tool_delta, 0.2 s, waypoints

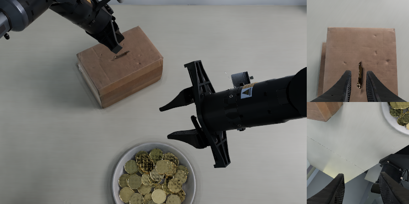R 33 408 178, -72 68 13, 28 46 -84, 41. L -89 477 434, 40 87 30, 53 5 -85, 17. Camera 663, 0 88 47, 100 0 0

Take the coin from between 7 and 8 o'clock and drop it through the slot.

R500500500500500500499 L504500495501501500501
